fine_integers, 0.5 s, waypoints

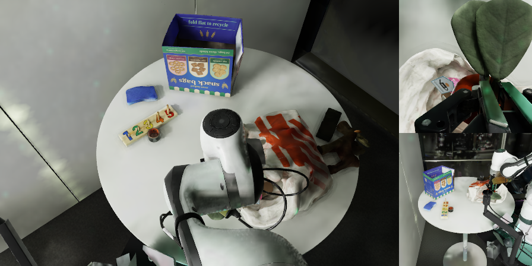R 311 76 160, 13 -5 -99, 28 96 -1, 12. Camera -52 -1 981, 50 21 -84, 40 -92 0
31130,7555,16043,4190,29808,-411,1241

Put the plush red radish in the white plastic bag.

34704,6099,7605,4254,29836,-411,20
